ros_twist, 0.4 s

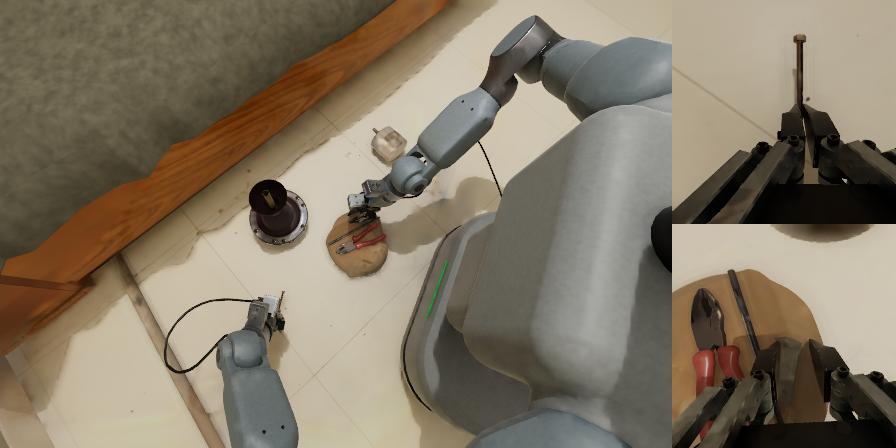R 333 -140 59, 39 29 -87, 59 -81 -1, 26. L 424 222 54, 5 -33 -94, -98 -21 2, 5. Camera 252 174 1056, 11 -27 -96, -92 -40 0

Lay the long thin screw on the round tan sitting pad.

right_twist: {linear: {x: -0.011, y: -0.011, z: 0.058}, angular: {x: 0.00, y: 0.00, z: 0.03}}
right_gripper: {position: 0.031}
left_twist: {linear: {x: -0.062, y: -0.213, z: 0.068}, angular: {x: 0.01, y: -0.01, z: -0.63}}
left_gripper: {position: 0.000}
